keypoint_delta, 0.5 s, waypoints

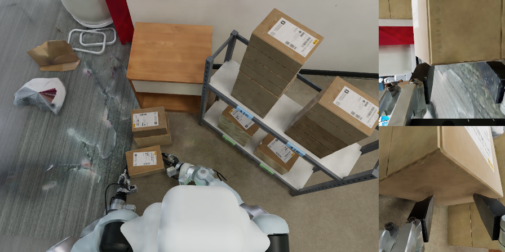R -134 1445 336, -74 46 49, -13 -81 57, 47. L -330 1442 268, 9 31 95, 6 95 -32, 47. Camera 1519, 1 94 34, 100 -1 0

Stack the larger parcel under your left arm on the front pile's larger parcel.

R494483497497501496496493501 L505485502504494503504502499
